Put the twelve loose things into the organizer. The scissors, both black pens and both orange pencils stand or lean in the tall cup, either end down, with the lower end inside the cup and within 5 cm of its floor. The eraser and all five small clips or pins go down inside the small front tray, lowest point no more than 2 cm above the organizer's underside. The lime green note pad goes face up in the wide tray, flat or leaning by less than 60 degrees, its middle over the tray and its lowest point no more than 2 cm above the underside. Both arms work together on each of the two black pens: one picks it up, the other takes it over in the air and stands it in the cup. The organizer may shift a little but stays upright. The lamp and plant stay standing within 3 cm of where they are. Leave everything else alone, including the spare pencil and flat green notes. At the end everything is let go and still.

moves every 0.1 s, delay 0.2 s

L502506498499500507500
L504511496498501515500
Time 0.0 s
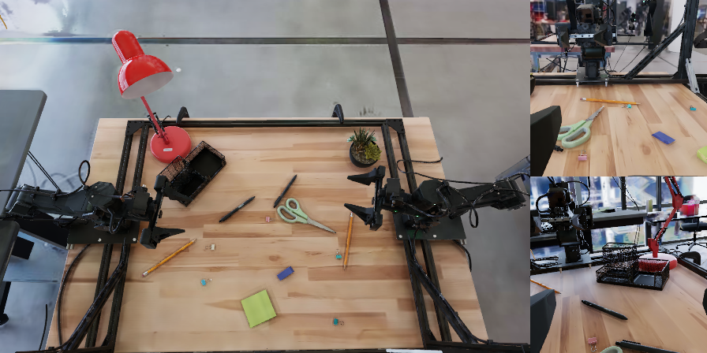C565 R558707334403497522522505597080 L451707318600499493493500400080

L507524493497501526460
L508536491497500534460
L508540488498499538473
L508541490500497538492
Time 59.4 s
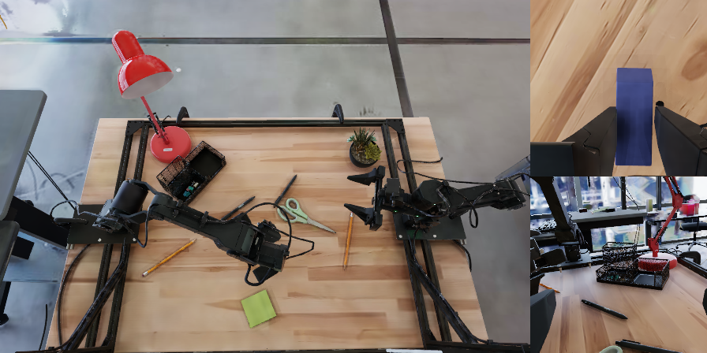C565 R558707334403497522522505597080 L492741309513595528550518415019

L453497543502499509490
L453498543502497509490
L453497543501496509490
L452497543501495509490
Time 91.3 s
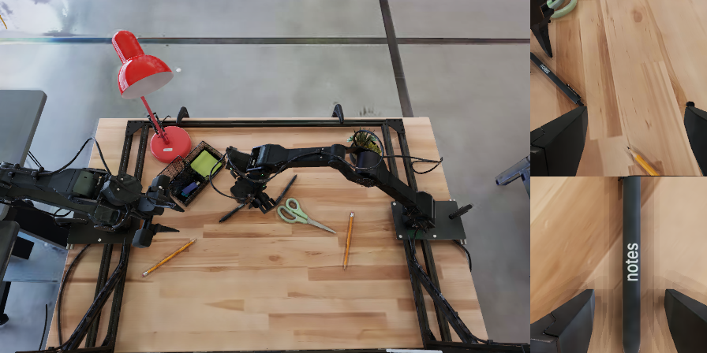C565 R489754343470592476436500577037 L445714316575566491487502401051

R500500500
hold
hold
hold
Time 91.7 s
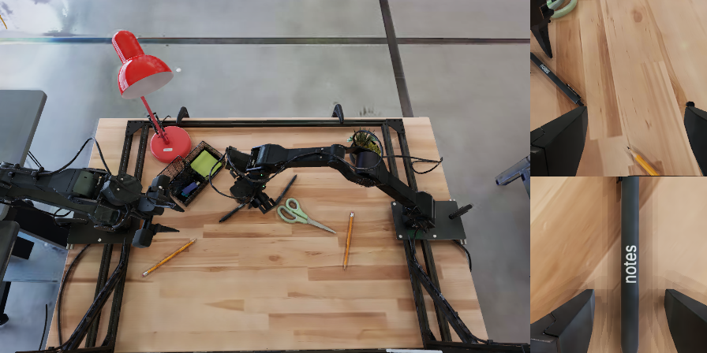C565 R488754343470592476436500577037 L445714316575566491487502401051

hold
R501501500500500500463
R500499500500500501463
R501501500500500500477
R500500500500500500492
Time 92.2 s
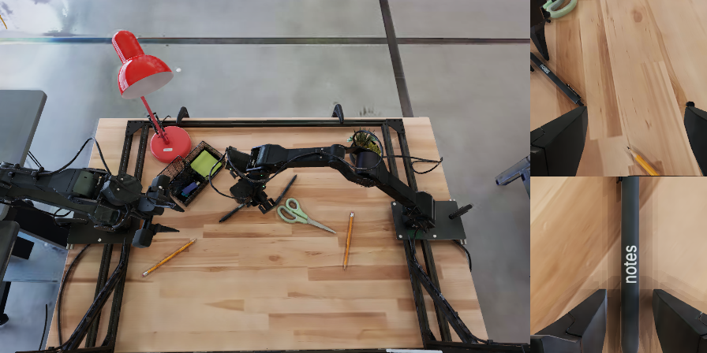C565 R488754343469592476436499577009 L445714316575566491487502401051

R500500500500500500492
R499499500500500501492
R501492500
R502486501
R503474502
R504464503
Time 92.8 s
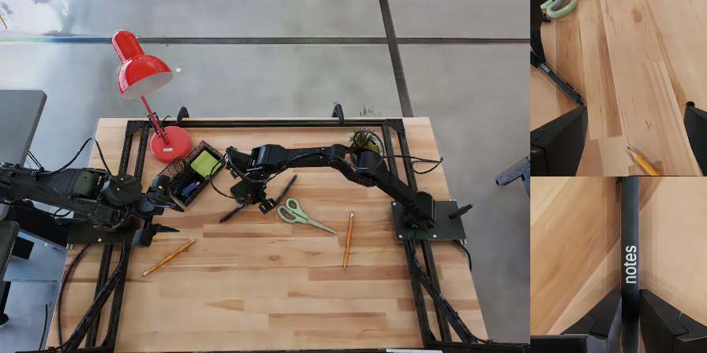C565 R489753343470592476437500577009 L445714316575566491487502401051

R502476501
R501491501
hold
hold
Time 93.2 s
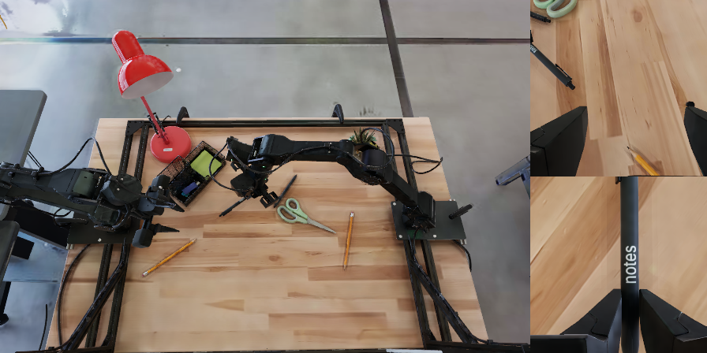C565 R490743344469592476437499578009 L445714316575566491487502401051

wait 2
R499491497501501504492 L503494501503500496500
R498482494501503509492 L507488502505500492500
R495462489499508520492 L517474506509497482500
R493446484498512528492 L524462508512494475500
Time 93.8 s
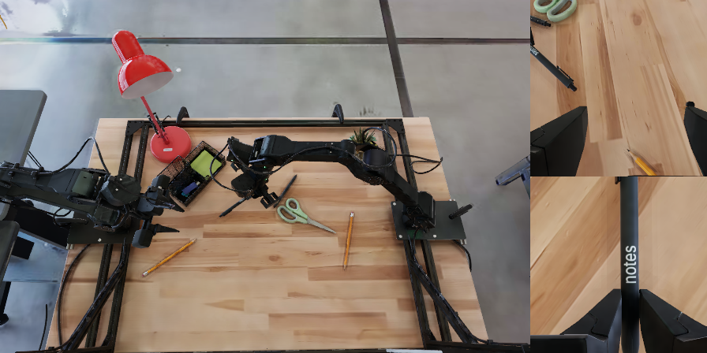C565 R490741343466591476437497578009 L445712316577564493487505401051

R492436481496513534492 L528454509512490471500
R493433478494511535492 L528453510509486470500
R495438480491509533492 L525458509505484474500
R496441482489507532492 L523461508502484478500
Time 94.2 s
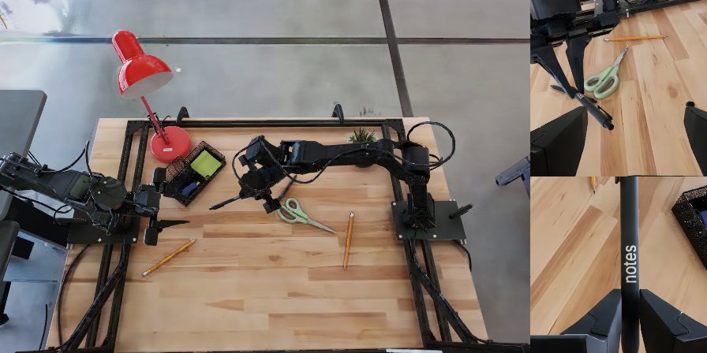C565 R487720336431570481455479587009 L455698319594533508501522402051

R497455488491504524492 L516474505500489486500
R498471492494502515492 L510484504499492491500
R499487497498501506492 L504493501499496496500
R500497499 L501498501
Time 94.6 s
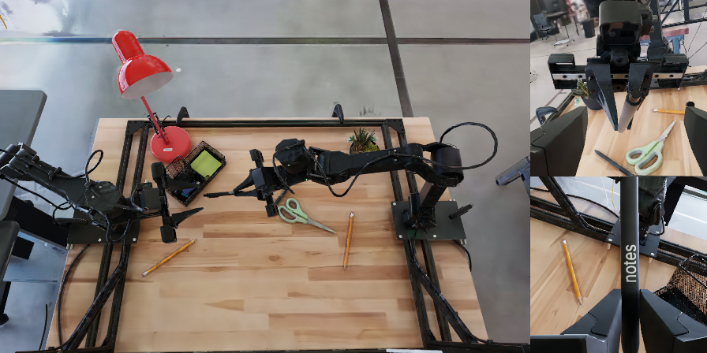C565 R485699330408534482473477593009 L463685322596507528525522406051

hold
hold
hold
hold
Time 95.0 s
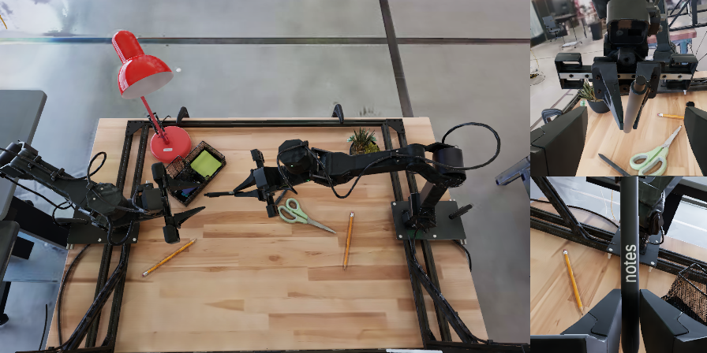C565 R484698329407533481473477594009 L464684322595506530528522406051

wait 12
L503501501
L506500502
L513500503
L518500504
L520501505
L519499504
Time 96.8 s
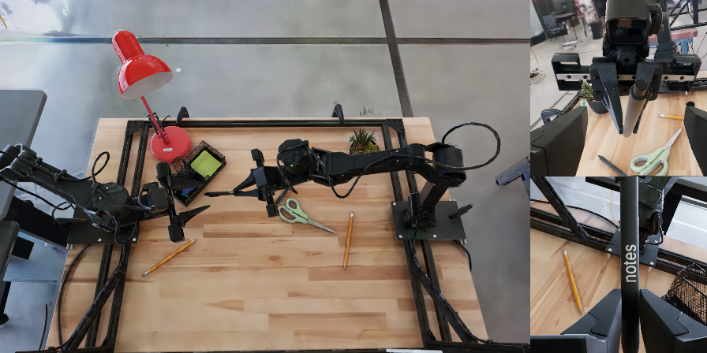C565 R484698329407533481473477594009 L467685323595506530528522406051

L514500502
L509501502
L504500500500501500460
L501499501500500500460
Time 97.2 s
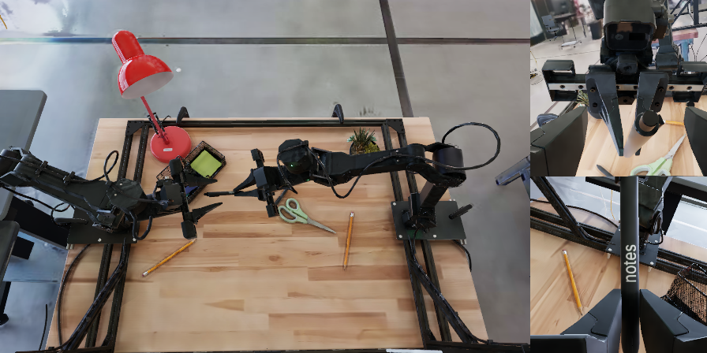C565 R484698329407533481473477594009 L474685325595506530528521406051

L500498499500500499462
L500500500500500500481
L500499501500500500489
L500498500499500499489
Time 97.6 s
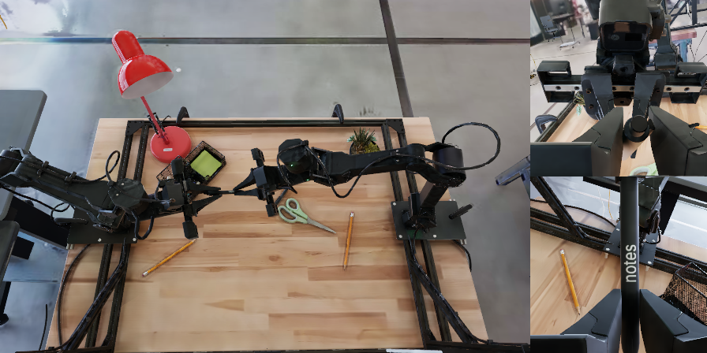C565 R484698330407533482474477594009 L474685325596506529527522406012

L500500499500500500489
hold
hold
hold
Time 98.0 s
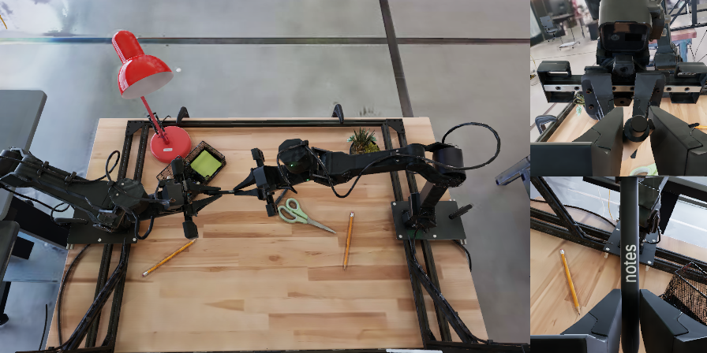C565 R484698330407533482474477594009 L474685325596506529527522406012

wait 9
R500500501500501500526
R500501499500500500526
R500499499500500501520
hold
hold
hold
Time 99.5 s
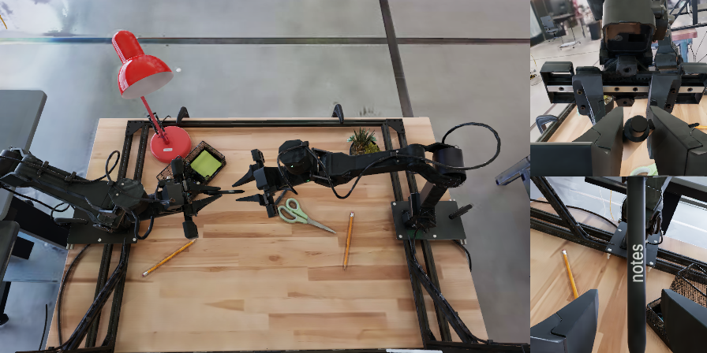C565 R485698329407533482473477594033 L474685325595506529527522406012

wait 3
R513495502
R525493504
R533504513505501492500 L495502505498499503490
R536517518510501485500 L490504510497498505490
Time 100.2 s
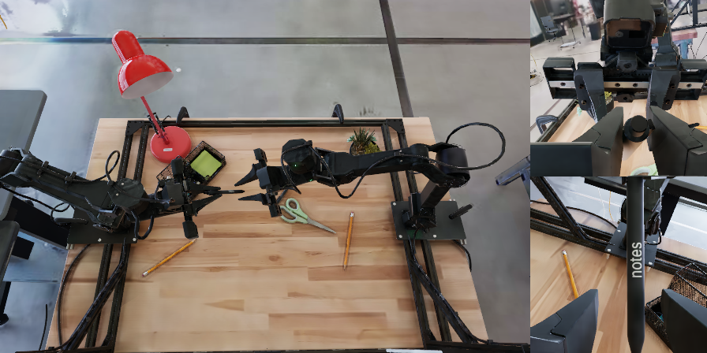C565 R489696330407532482474477594033 L474685325595506529527522406012

R533532523516499478500 L479509522494494511490
R528543526519498473500 L471512530492492515490
R526545527519496471500 L463515538489487519490
R527546527517495470500 L460517539487484521490
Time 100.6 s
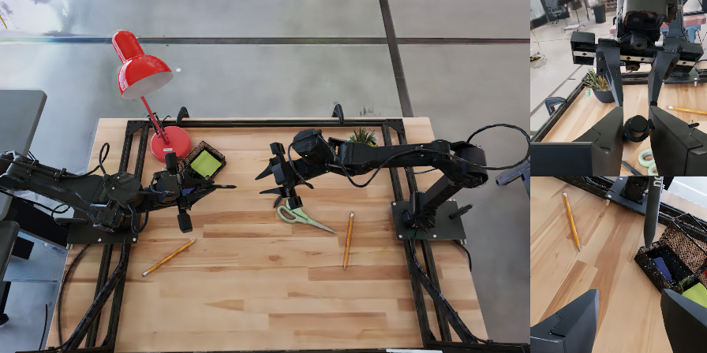C565 R501704337417554488467469589033 L468686331592517534531519407012

R526544526514492471500 L458516540484478520490
R526543526513489470500 L457517542483474519490
R526543526510487470500 L459517539482472517490
R526543526508486470500 L461515538483470516490
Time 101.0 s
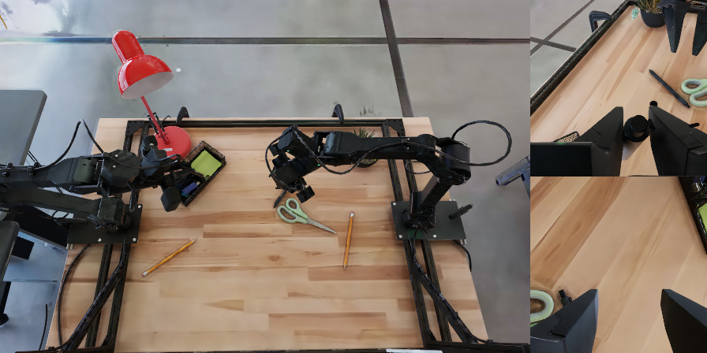C565 R513724349451587498441469574033 L449691348569551551554509417012

R525541525505485472500 L465515534483470514490
R524537524503485473500 L467514532483469512490
R517527516501489480500 L476521523488477508490
R511517511500493488500 L484529513492485505490
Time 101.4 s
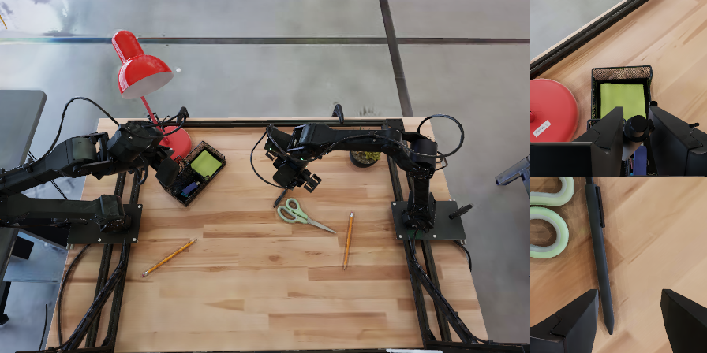C565 R523740359489599499419491557033 L435697362533575557582506444012

R505508504500497495500 L493537505497494502490
R502502502 L497541501
L500541499
L500539499
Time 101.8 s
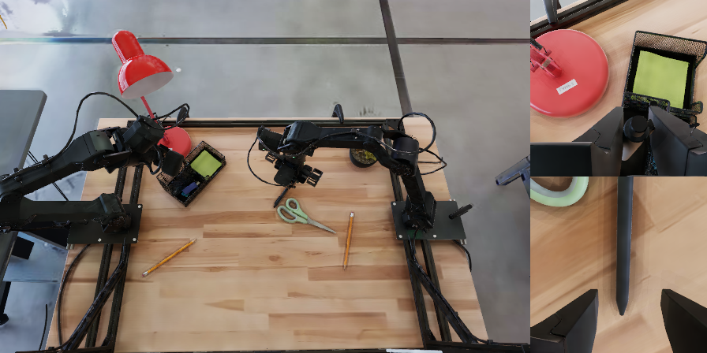C565 R526744362499600498414500552033 L432709365522581555589506455012

L499530499
L499522499
L499514499
L499510499
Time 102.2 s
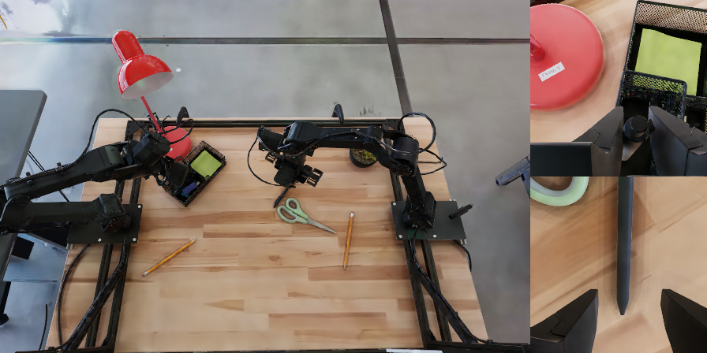C565 R526744362500600498415500552033 L432723364523581555589506455012

L500504500500500500524
L499502500500500500524
L499501500500500500519
hold
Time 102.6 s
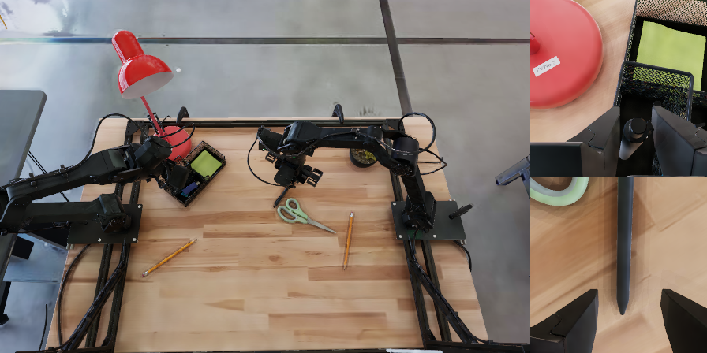C565 R526744362500600498415500552033 L432725364523581555589506455024

hold
hold
hold
hold
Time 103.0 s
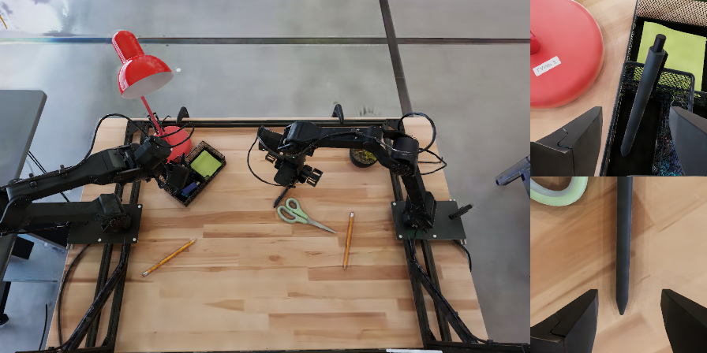C565 R526744362499600498415500552033 L432726364523581555589505455035

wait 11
R500507499
R500512499
R500515499
R500509499
R500509500
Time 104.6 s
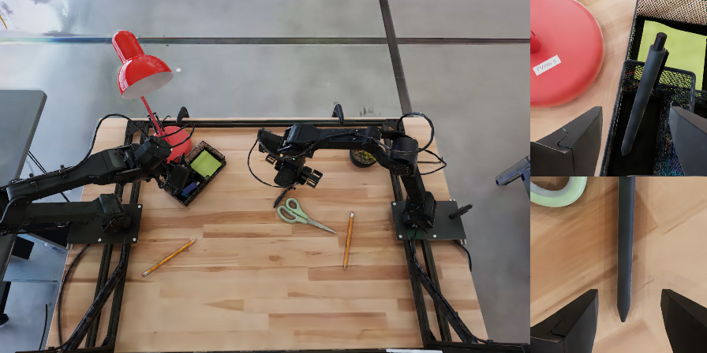C565 R526747362499600498415500552033 L431726364523581555589505455035

R500512500
R501515500
R500512501
R500510500
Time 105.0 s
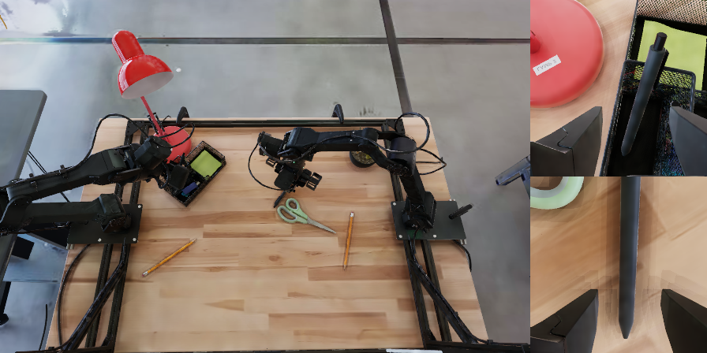C565 R526752362499600498415500552033 L431726364523581555589505455035

R500505500499501500467
R501502499499501499467
R500500500500500500480
R499500500500500500492
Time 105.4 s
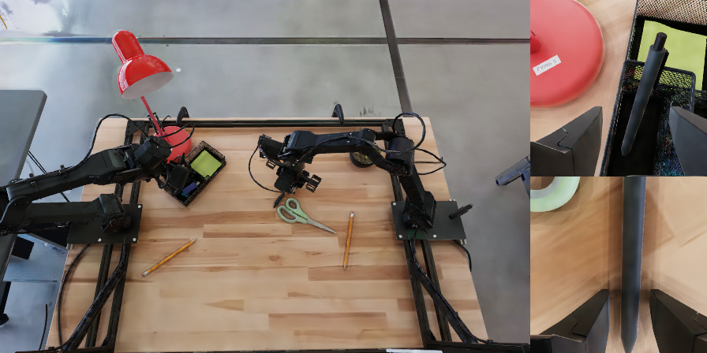C565 R526754362500600498415501553009 L431726364523581555589505455035

R500501499500500500492
R500500500500500500492
R500493500
R500484500
R500473500
R500467500
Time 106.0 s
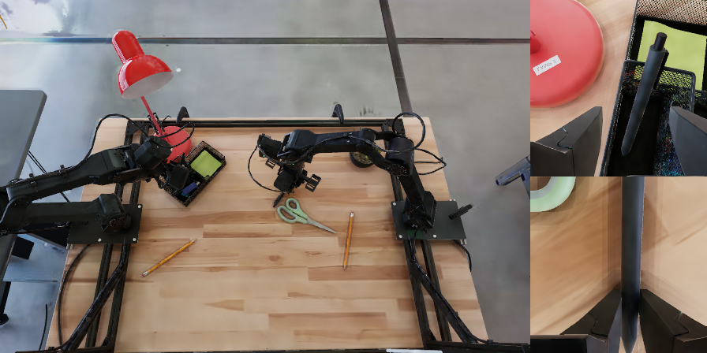C565 R526752362500600498415501553009 L431726364523581555589505455035

R500478500
R500492500
hold
hold
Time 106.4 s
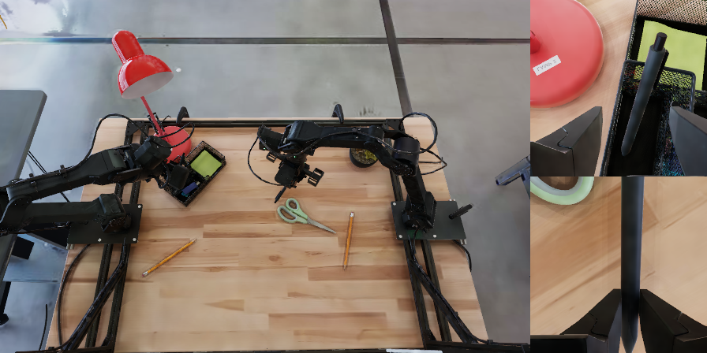C565 R526743362500600498415501553009 L431726364523581555589505455035

hold
R492496499499502505492 L498492496
R485491498498504511492 L496484492
R470481496494508522492 L499477486503505500500
R458473492491509529492 L504473482506510500500
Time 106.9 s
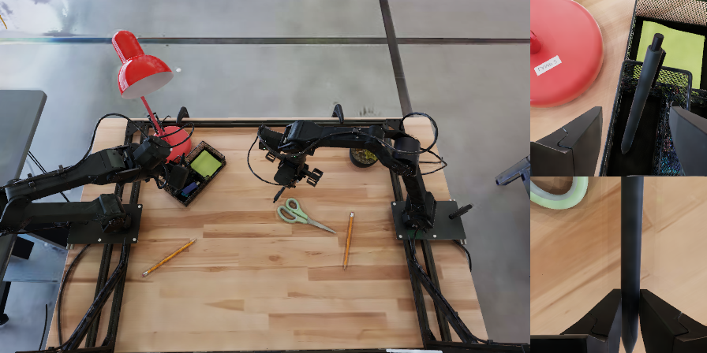C565 R525742361496600498416498554009 L431724363523581555589506454035

R451468492489508533492 L518475480513519500515
R450467492489507534492 L528479481518525499515
R448466491488503535492 L536480478521527497509
R448465491487500535492 L539479476522526496500
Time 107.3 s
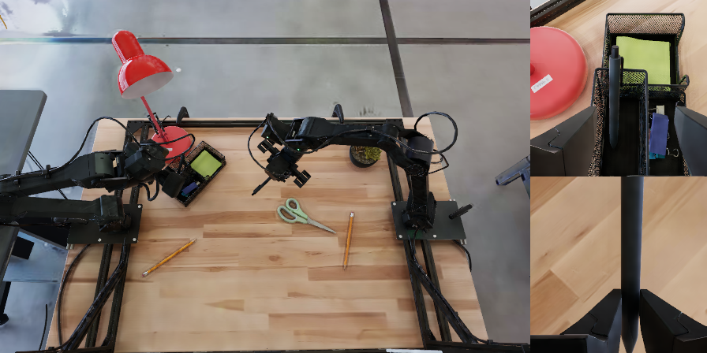C565 R508733359457590488429475565009 L435714356534574559579512440044

R450465491487496533492 L544476473524522494500
R451465491488494531492 L547475471525519493500
R464474492491494523492 L547474471523514492500
R476482496495495515492 L544477473520508492500
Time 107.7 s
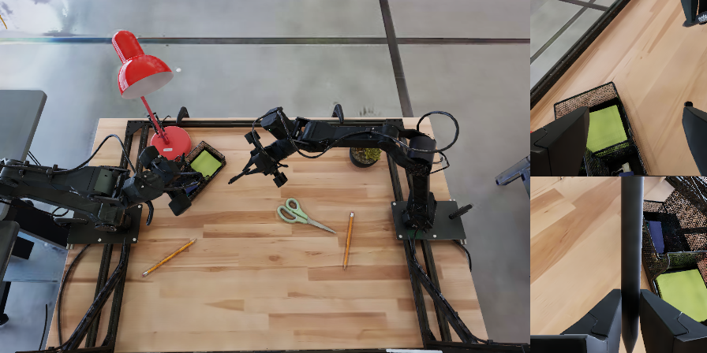C565 R485719355419552472447457573009 L454704345562547563554532422049

R489490497498497507492 L531484481514504494500
R496497499 L520489488509501496500
L508495496504499499500
L502498499
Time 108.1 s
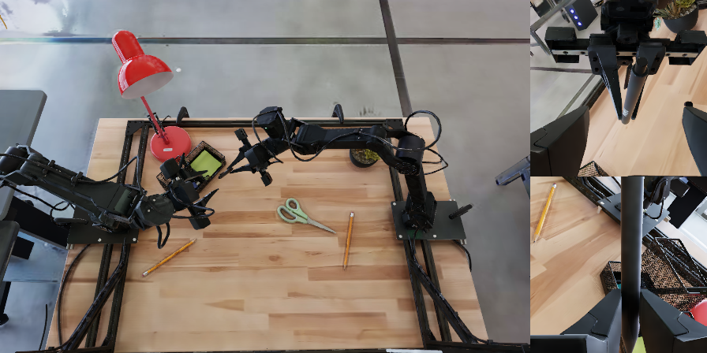C565 R479715353415540466450454573009 L467698338570529565550545426049

hold
hold
hold
L502501502
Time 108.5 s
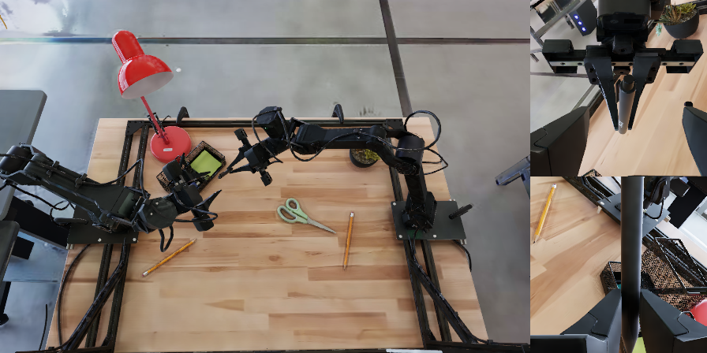C565 R479715353415540466450454573009 L468697337570527566550547427049

L504503504
L510504508
L514505512
L515506513
L514506512
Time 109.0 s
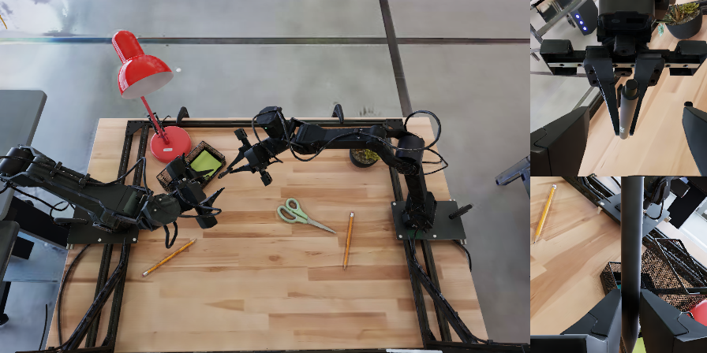C565 R479715353415540466450454573009 L472699340570527566551546427049

L510503508
L506503505
L503501502499501500460
L501501501499501500460
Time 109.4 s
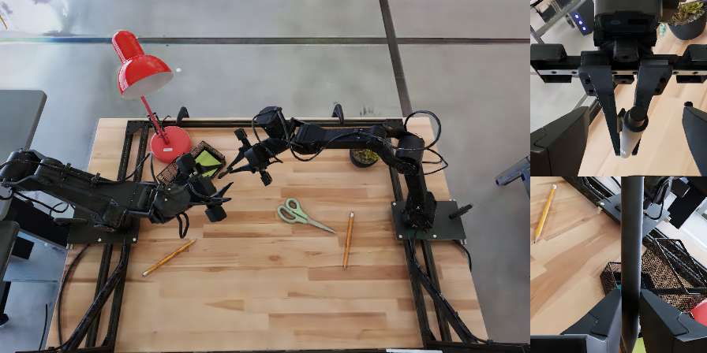C565 R479715353415540466450454573009 L476700343570527566551547428049

L500500500500500499464
L500500500500499500483
L500500500500500500489
L500500499500501500489
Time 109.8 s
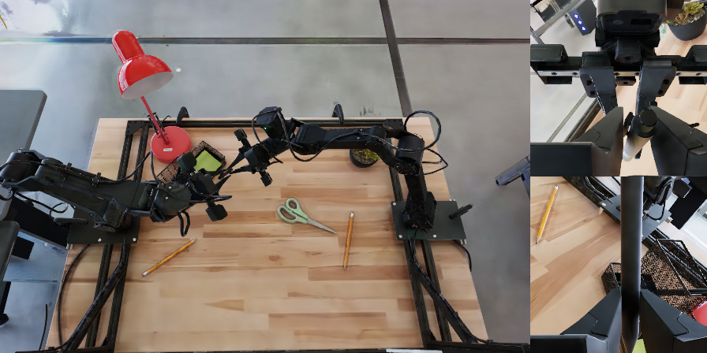C565 R479715353415540466449454573009 L476700344570527566551546428012

L500500499500500500489
hold
hold
hold
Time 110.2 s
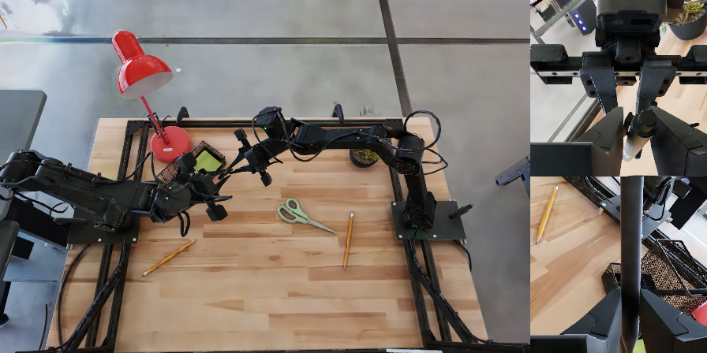C565 R478715353415540466449454573009 L476700344569527567551546428012

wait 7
R501501500500500500526
R500501500500500500526
R500502500500500500520
R499498498
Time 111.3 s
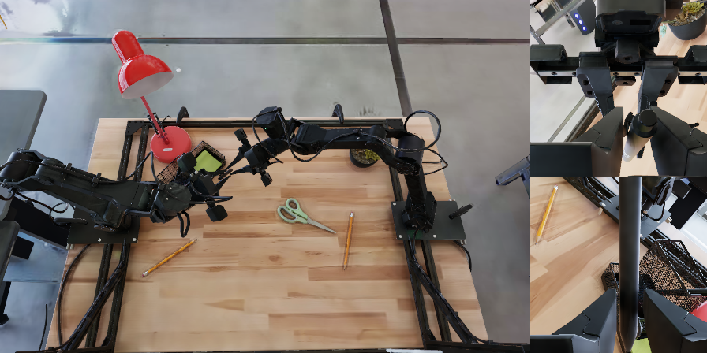C565 R479715354415540466450454573030 L476700344570528566551546427012

R500499498
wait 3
R499501498
R512494504
R524490508
R540491499497504496500 L493500504498501501490
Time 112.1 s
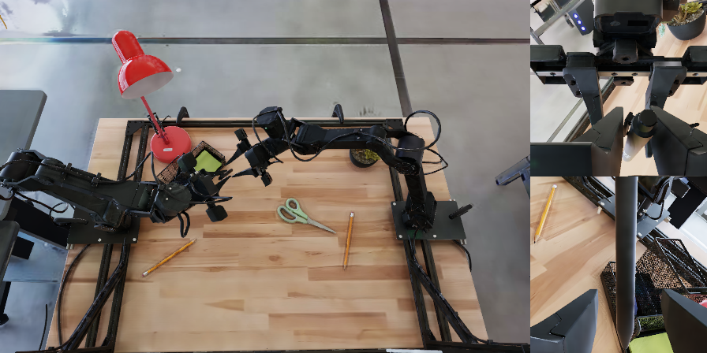C565 R480714354415539466450454573034 L476700344570528566551546427012

R549494491494508493500 L487501507495501503490
R553500478491512491500 L472501514489499506490
R554505473490514490500 L461500518484498508490
R554506470490514490500 L452500524479492509490
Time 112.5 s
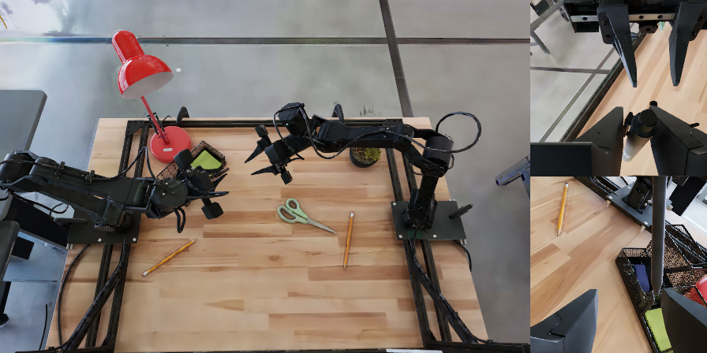C565 R496711353415543470453461579034 L472700346569533564549544425012

R554505470490514490500 L448501525476488510490
R554503469491513491500 L448501524474483508490
R555504470491512491500 L450501523473479507490
R556504469492510492500 L457504519475477504490
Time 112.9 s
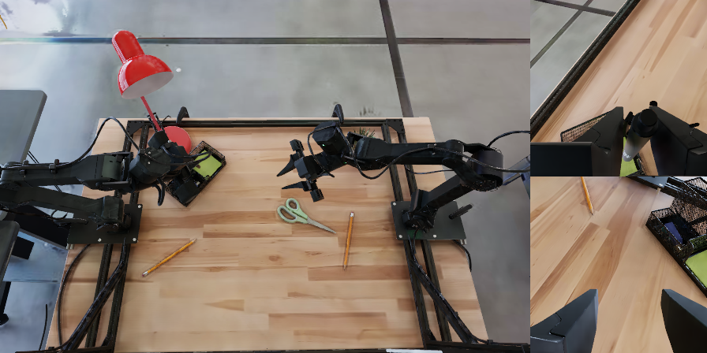C565 R517711341417552481465477591034 L453699355555559559556526421012

R555504469492509493500 L461503517477476502490
R556505468493507493500 L475516511485484501490
R556504469494506494500 L487527505493492500490
R554505470495502494500 L496537500498497500490
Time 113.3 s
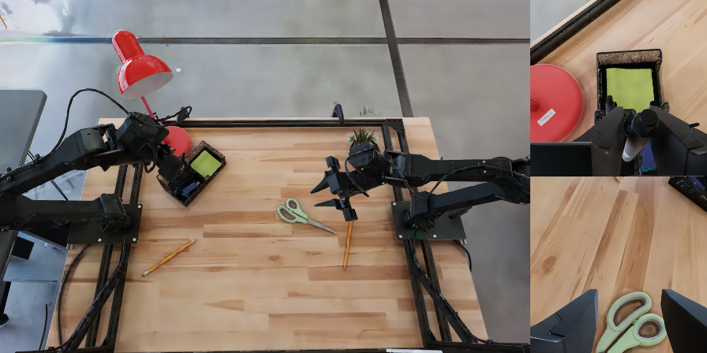C565 R540712329421559487476490597034 L436700362535579550577505437012

R551504472495499495500 L498539499
R538503481496498496500 L500538498
R524502487498498498500 L500535500
R510500495 L500526500
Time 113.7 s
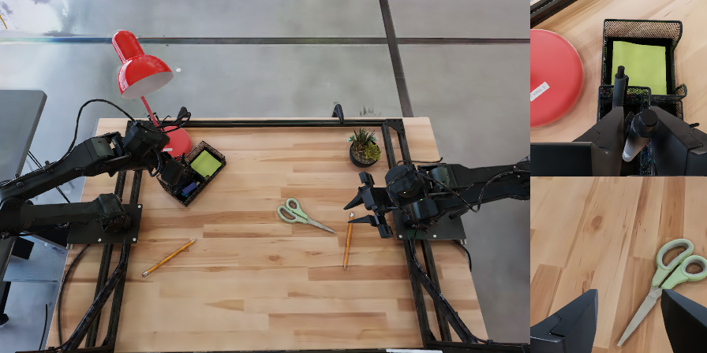C565 R561712318425564484478498597034 L434714362533581548580503441012

R504501497 L500519499
L500511499
L501508500
L500504500500500500524
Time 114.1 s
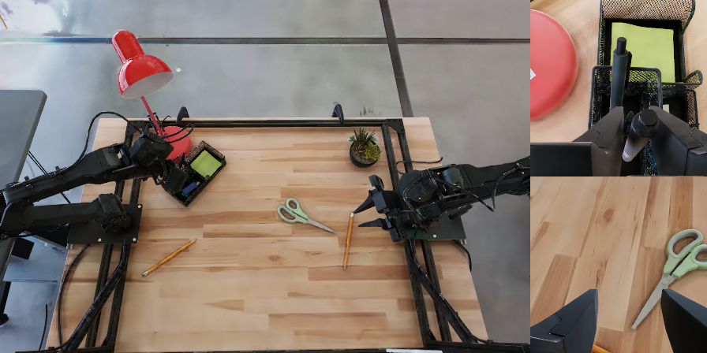C565 R565712316425564484477498597034 L434725362533581548580503440012

L499502500500500500524
L500500500500500500519
hold
hold
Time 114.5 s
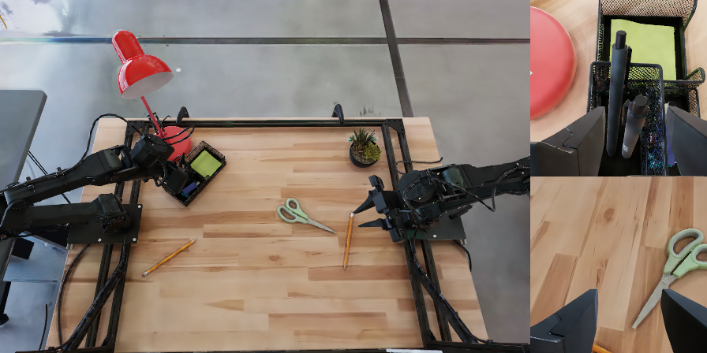C565 R565712316425564484477498597034 L434726362533581549580503440034

hold
hold
hold
hold
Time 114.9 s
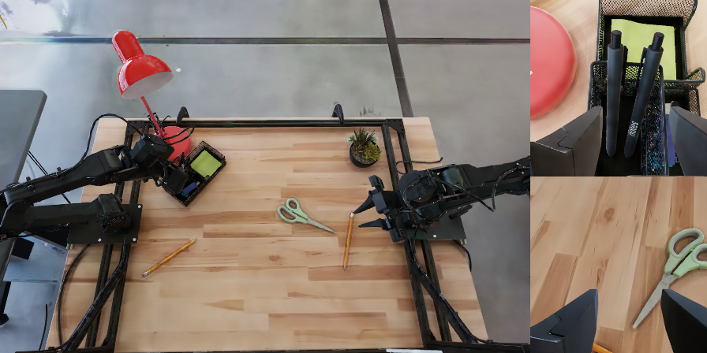C565 R565712316425564483477498597034 L434726362533581549580503440035

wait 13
L497492496
L494483493
L500484483496502501500
L507488474492505502500
L519506461487509506500
L528520454484510508500
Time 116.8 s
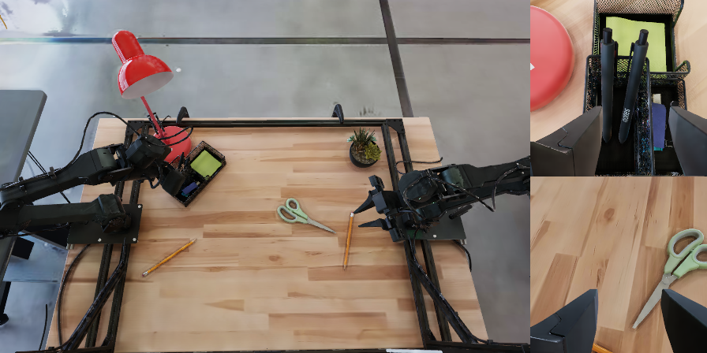C565 R565712316425564483477498597034 L435720356533584544578501438035

L526529447483510511500
L521530445484510513500
L512529443487509515500
L506529442489508516500
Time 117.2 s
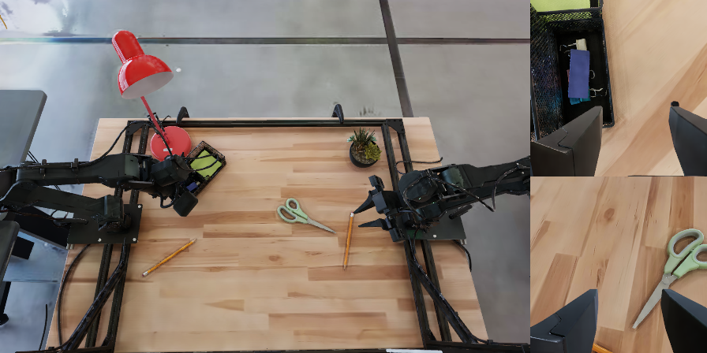C565 R565712316425564483477498597034 L444728339527594521570496429035

L498528445492506516500
L492527448494505516500
L491521463496504513500
L493513477498503508500
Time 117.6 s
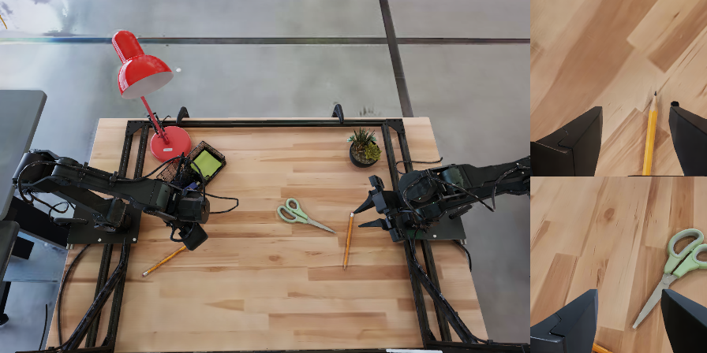C565 R565712316425564483477498597034 L445741314504600505562501421035

L497505490499501503500
L498502497
hold
hold
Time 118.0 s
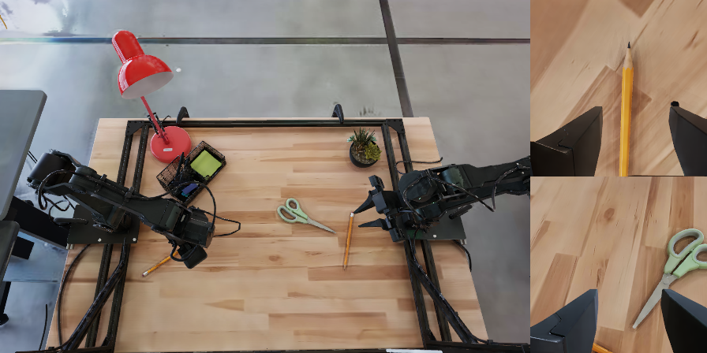C565 R565712316425564483477498597034 L444744309497600503560504420035

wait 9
L500509501500501500500
L499518502501502501500
L499522501
L499521501
